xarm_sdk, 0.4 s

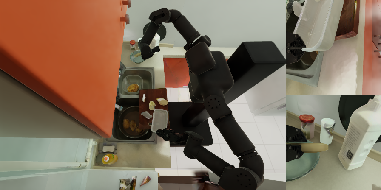R 369 -513 144, 12 -79 -60, -39 52 -76, 6. L 255 263 80, 50 -32 -80, 8 94 -32, 2. Camera 370 481 1120, 1 -46 -89, -100 -1 0
right.set_servo_cartesian([369.2, -513.2, 144.4, -128.2, -14.2, -160.1])
right.set_gripper_position(46)
left.set_servo_cartesian([255.4, 262.9, 79.6, -158.1, 29.9, -173.3])
left.set_gripper_position(19)

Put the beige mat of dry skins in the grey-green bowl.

right.set_servo_cartesian([378.9, -527.9, 143.8, -126.6, -14.5, -160.0])
right.set_gripper_position(0)
left.set_servo_cartesian([255.6, 262.9, 79.7, -158.1, 29.9, -173.3])
left.set_gripper_position(0)
